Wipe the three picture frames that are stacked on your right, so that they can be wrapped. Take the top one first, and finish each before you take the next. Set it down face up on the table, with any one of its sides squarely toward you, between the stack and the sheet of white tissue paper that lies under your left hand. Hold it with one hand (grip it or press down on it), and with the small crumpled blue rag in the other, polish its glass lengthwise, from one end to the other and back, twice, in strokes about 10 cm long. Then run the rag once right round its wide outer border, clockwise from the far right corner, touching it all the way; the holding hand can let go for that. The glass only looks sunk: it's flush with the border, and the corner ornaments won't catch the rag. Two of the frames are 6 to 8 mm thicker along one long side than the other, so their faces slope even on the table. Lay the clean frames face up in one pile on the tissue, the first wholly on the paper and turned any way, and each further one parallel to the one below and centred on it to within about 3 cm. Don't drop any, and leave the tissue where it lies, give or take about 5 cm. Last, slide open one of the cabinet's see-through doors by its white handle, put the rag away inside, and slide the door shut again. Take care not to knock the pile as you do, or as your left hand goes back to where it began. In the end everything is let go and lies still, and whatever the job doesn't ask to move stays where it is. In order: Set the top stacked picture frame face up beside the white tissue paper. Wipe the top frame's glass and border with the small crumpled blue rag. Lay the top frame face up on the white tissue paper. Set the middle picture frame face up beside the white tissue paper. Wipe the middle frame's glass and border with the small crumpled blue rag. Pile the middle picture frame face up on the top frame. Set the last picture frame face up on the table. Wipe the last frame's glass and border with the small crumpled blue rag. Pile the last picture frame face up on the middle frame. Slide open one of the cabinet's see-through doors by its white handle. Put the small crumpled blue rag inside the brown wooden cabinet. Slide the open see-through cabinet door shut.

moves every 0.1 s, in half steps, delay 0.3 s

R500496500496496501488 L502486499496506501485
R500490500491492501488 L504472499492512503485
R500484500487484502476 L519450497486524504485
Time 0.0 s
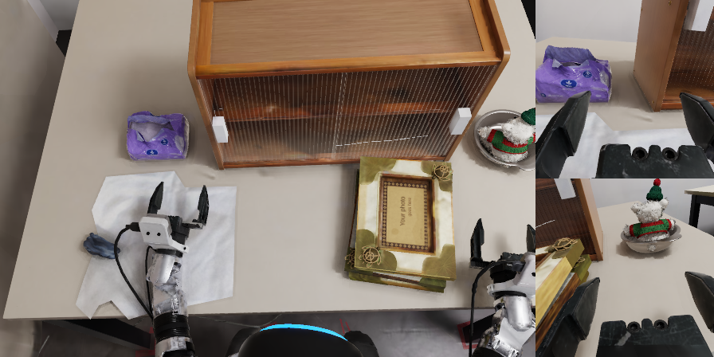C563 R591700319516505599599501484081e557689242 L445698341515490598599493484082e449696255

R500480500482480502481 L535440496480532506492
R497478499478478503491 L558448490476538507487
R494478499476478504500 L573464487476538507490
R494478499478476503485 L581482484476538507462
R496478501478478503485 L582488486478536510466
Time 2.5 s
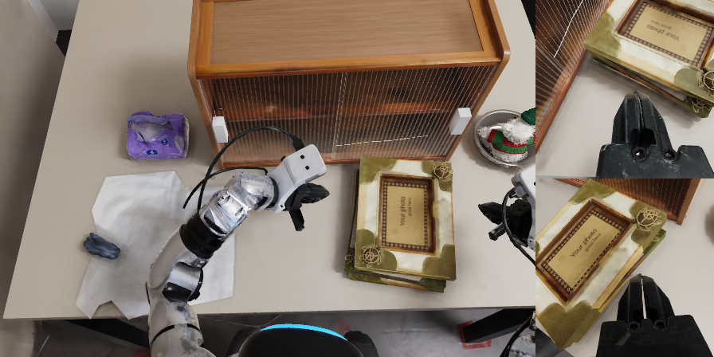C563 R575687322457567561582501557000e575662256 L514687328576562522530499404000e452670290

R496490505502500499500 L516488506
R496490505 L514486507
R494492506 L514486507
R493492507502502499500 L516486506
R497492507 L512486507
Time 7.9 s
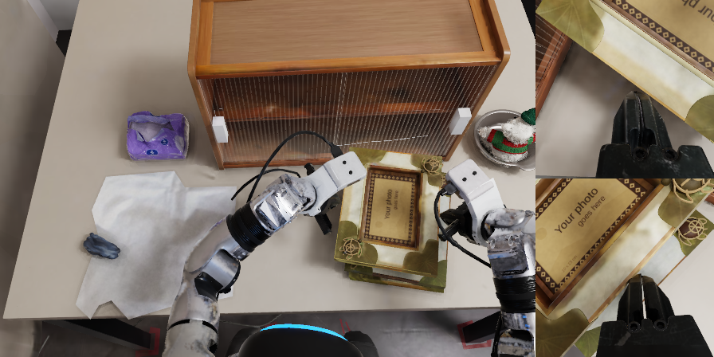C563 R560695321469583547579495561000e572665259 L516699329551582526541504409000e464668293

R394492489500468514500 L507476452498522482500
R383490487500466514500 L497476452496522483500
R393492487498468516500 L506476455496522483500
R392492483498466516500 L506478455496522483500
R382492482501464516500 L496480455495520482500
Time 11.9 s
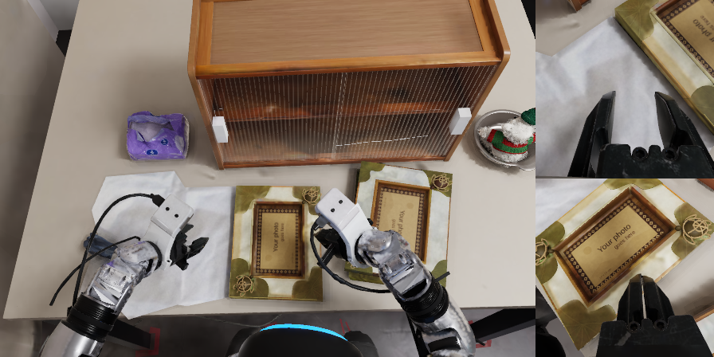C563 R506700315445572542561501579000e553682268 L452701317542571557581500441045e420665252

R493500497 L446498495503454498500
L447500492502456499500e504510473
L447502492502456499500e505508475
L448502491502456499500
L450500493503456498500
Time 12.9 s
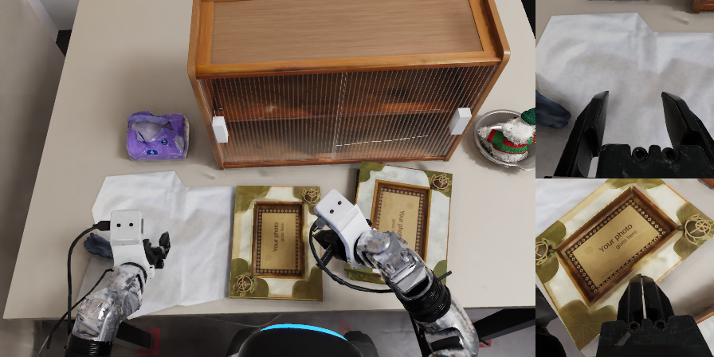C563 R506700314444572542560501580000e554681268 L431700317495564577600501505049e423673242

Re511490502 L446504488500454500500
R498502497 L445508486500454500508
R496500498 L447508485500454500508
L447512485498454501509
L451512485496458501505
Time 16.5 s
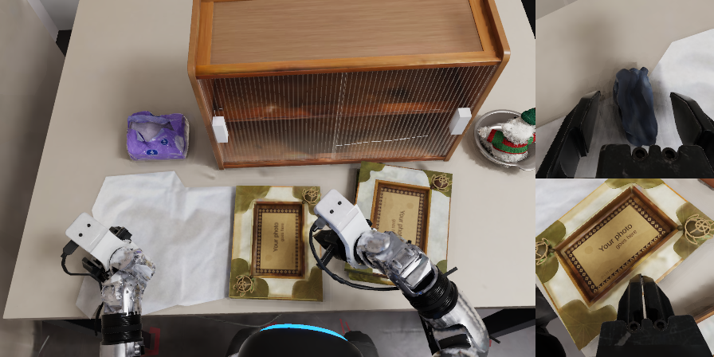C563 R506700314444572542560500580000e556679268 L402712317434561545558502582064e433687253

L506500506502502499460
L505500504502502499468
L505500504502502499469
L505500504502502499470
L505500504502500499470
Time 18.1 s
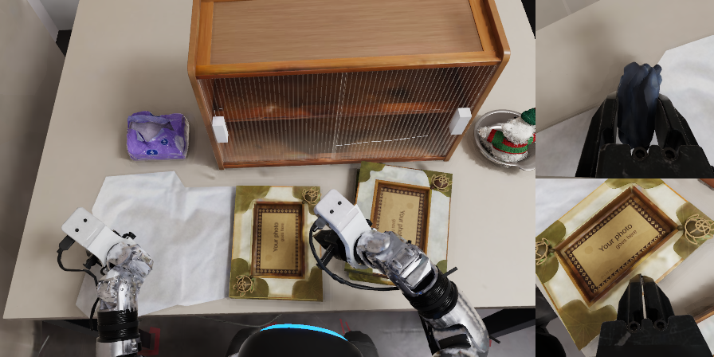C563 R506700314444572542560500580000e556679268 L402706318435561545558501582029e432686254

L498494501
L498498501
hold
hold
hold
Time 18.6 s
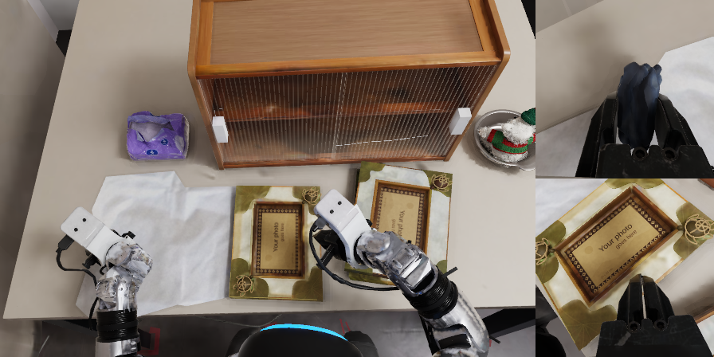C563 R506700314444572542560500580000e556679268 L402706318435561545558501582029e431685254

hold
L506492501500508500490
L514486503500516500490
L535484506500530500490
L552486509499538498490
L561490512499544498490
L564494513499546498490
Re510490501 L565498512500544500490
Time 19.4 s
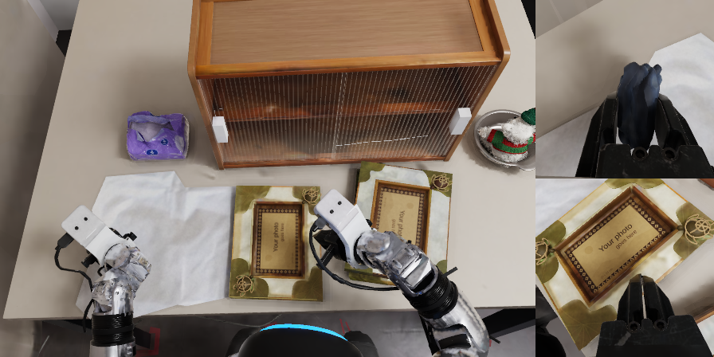C563 R506700314444572542560500580000e557678268 L406703318442560554569501573029e430684252

Re511490502 L567502510500544500490
R498502497 L569504509499546498490
L566504509497546499490
L566504509498544501490
L565506507498544501490
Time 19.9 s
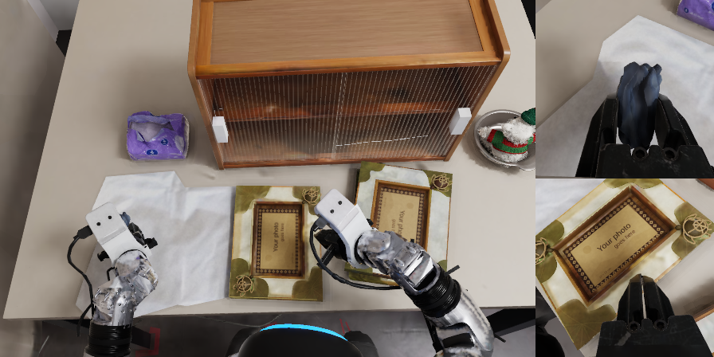C563 R506700314444572542560500580000e558677268 L420702321464560571589500545029e427681248

L565508507497544499490
L564506505497544499490
L564508505497544499490
L565506507498544501490
Re508490502 L565506507498544501490
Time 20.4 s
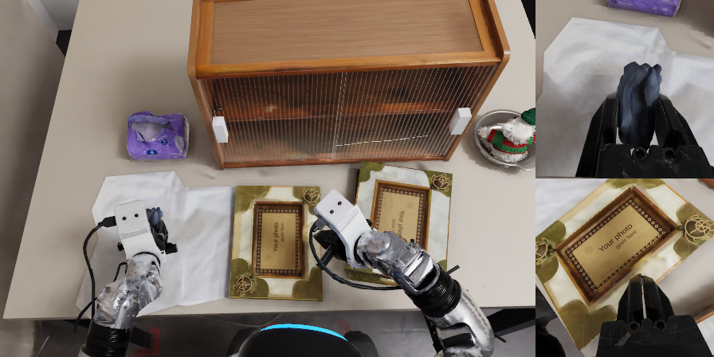C563 R506700314444572542560500580000e558677268 L434701323490561579599500513029e425678248

Re509488503 L564506505498544501490
L563506504498542501490
R496496501 L561508505497542499490
R499496503 L559508506497542499490
L558508507497542499490
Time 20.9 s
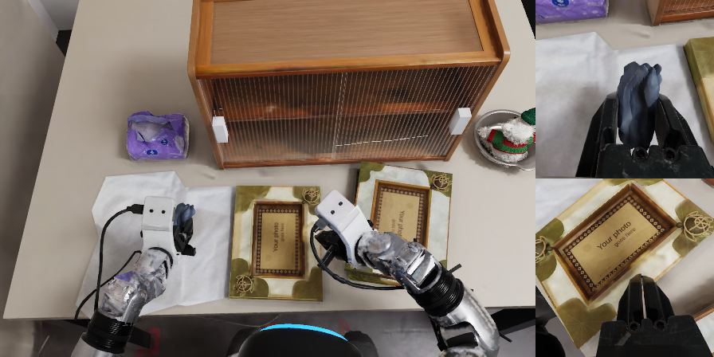C563 R506700314444572541560501580000e559676268 L449701325517561578598501478029e424675252

L559508506498542501490
L558510504498542501490
L557512505498542501490
L557510505498540501490
L557510505497540502490
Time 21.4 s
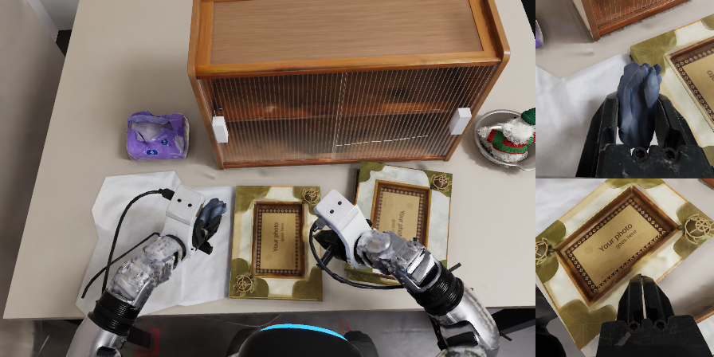C563 R506700314444572542560501580000e559676269 L463701327542560567584500446029e424673259

L558512504496542501490
R501514502 L558512504496542501490
R501524504 L558512504497542499490
R503540505 L558514504498542501490
R504546502 L551514504498536501490
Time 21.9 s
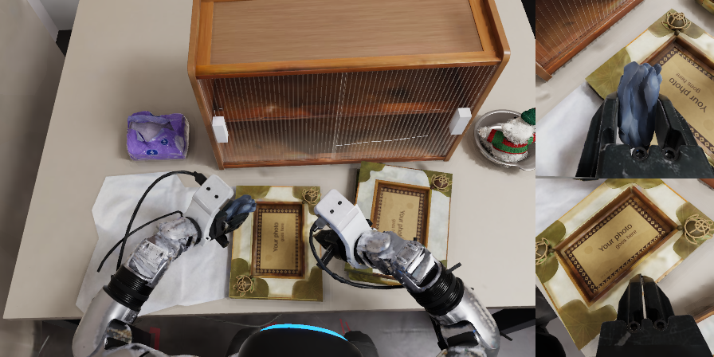C563 R506700314444572542560501580000e559676268 L476701329562561550562501422029e428672269

R503538501 L538514503498526501490
R501524502 L528518503498516501490
R500514500 L524518503500510500490
R502512499 L521516506500508500490
R502512496 L518512505502506499490
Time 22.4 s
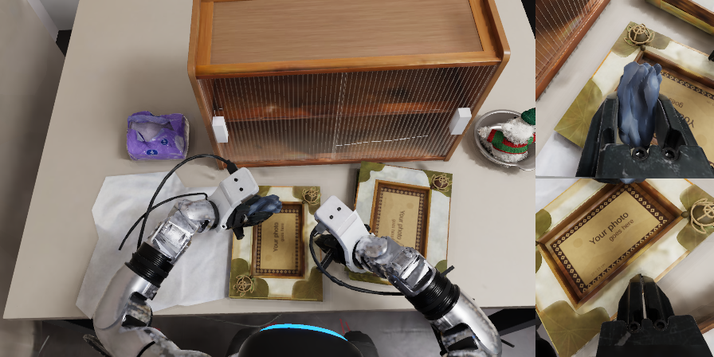C563 R506707315444572542561500580000e559678266 L486703330572562532542500409029e433673276

R502514496 L518510505502506499490
R504514495 L515506504
R503514493 L512508504
R504514492 L509510503
R504514492 L509510503
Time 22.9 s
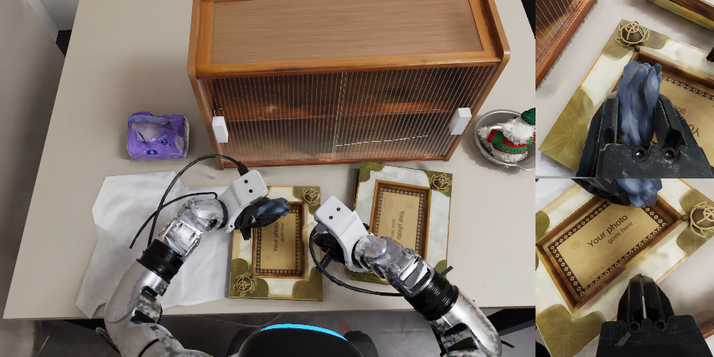C563 R506707316443570543560500580000e559678266 L489707330573562529538499407029e436674278

R504514492 L506506501
R504514492 L504504499
R504514492 L504504499
R504514492 L504504499
R504514492 L503504501
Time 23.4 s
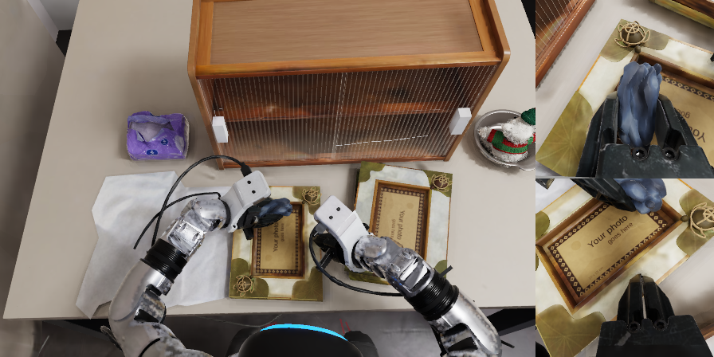C563 R506707316443570543560499580000e559678266 L490708330573561529537500407029e437675279

R504514492 L502504499
R504514492
R504514492
R504514492 L501502497
R504512492 L501504494
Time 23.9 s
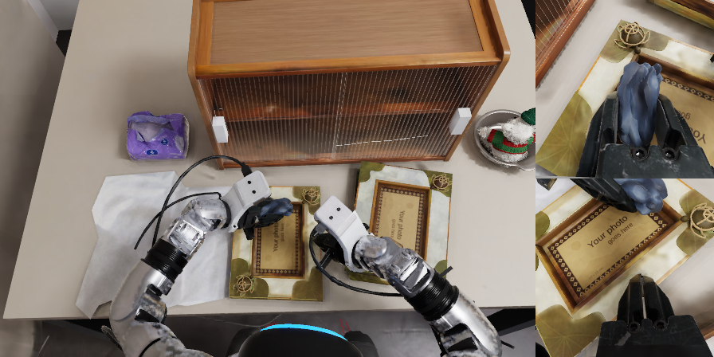C563 R506707316443570543560499580000e559678266 L490708331574561529537500407029e436675277

R504512492 L500504478
R504512492 L499502460
R503512493 L499502433
R503512493 L499504416
R503512493 L500502425
R504512492 L501502422494502499490
R504512492 L500502418
R504512492 L501502430
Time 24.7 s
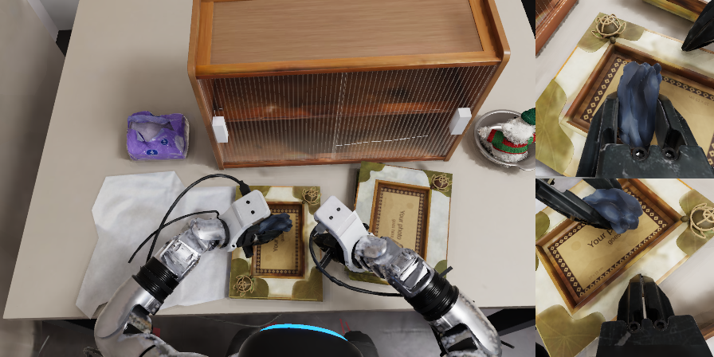C563 R506707316443570543560499580000e559678266 L490708319573560532538503407029e431676271

R504512492 L502502438496504501490
R504512492 L500502442
R504512492 L499502460
R503512493 L499502481
R503512493 L499504520
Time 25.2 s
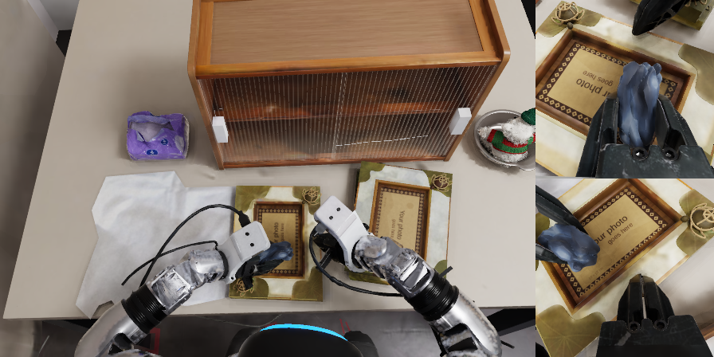C563 R506707316443570543560499580000e559678266 L490708306573560531537503407029e427675264

R504512492 L501504545
R504512492 L498506569
R504512492 L495504575
R504512492 L493506565
R504512492 L494506567
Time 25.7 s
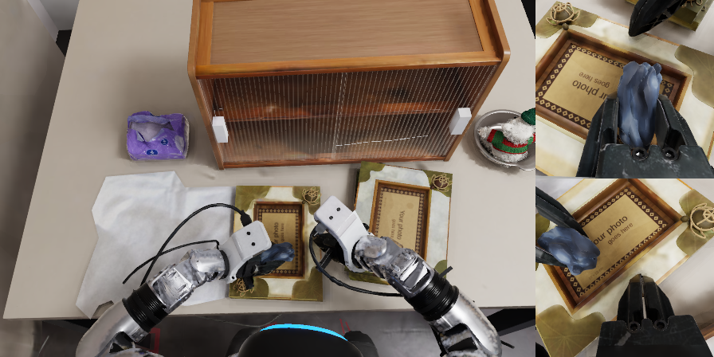C563 R506707316443570543560499580000e559678266 L491708311574560529536500407029e428676266

R504512492 L494504574
R504512492 L492506560
R504512492 L491506547
R503512493 L490504543
R504512492 L489506524
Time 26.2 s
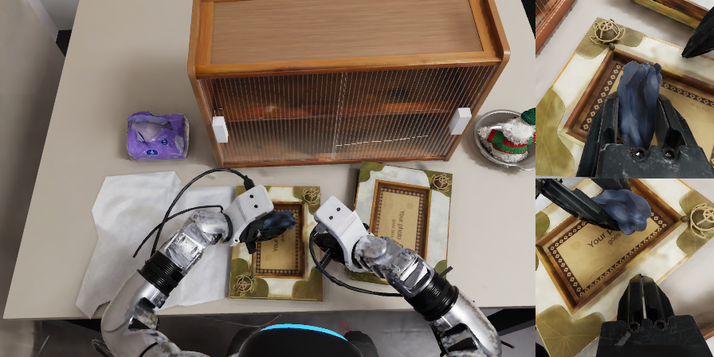C563 R506707316443570543560499580000e559678266 L492708326575560528535500406029e435676276

R504512492 L489506502
R504512492 L489504466
R504512492 L489504437
R504512492 L493504418
R504512492 L499502409493500500490
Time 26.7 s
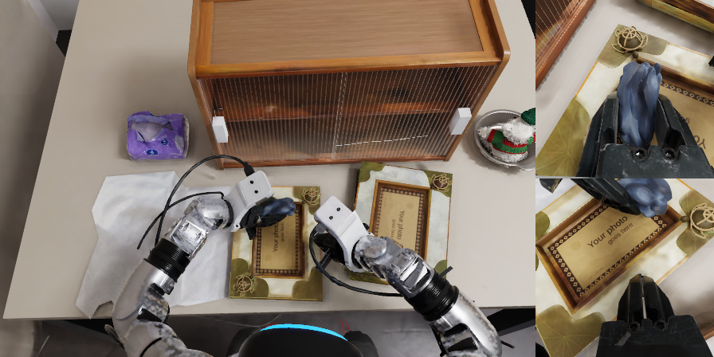C563 R506707316443570543560499580000e559678266 L491708330574560530536502407029e436676277

R504512492 L503502421493502500490
R504512492 L503502421493502500490
R504512492 L500502418
R504512492 L500502435
R504512492 L500502450
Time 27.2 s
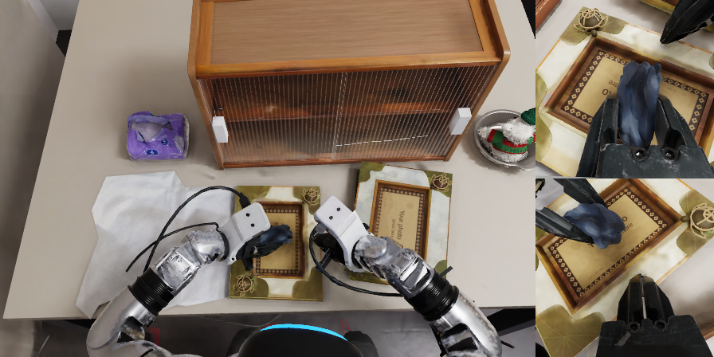C563 R506707316443570543560499580000e559678266 L490708314573561531538502407029e429676267

R504512492 L499502460
R504512492 L500504478
R504512492 L499504503
R504512492 L500504536
R504512492 L499504563
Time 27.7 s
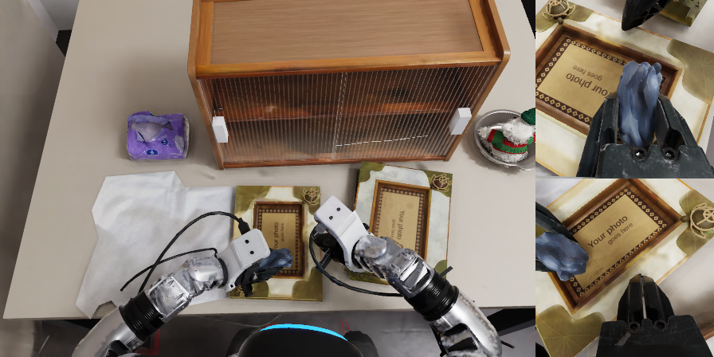C563 R506707316443570543560499580000e559678266 L490708305573561531538502407028e426675262

R504512492 L494504549
R504512492 L494506552
R504512492 L495504564
R504512492 L494504567
R504512492 L494504567
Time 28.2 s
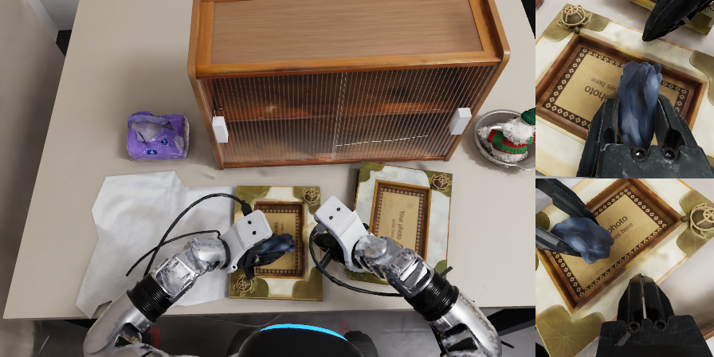C563 R506707316443570543560499580000e559678266 L491708314574561528536499407028e430676269

R504512492 L494504574
R504512492 L493504565
R504512492 L490506545
R507494493 L493492526
R512478492 L499478517
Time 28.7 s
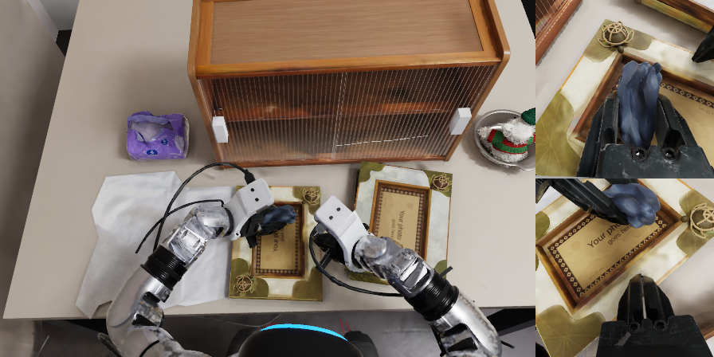C563 R506707316443570543560499580000e560678266 L492708329574561528536499407028e436676278

R532462491 L521470517
R547448495 L543464522
R554458495 L553472522
R549474494 L545488520
R540486495 L535494520
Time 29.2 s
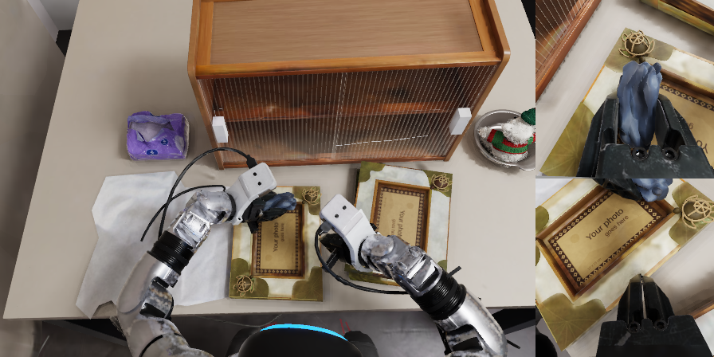C563 R512704314446573542561500579000e562675265 L495705334573562528536499407028e441674282

R523488499 L523494516
R515488504 L517498515
R512492504 L519500514
R514494503 L519500514506500498490
R512494504 L516498513506502498490
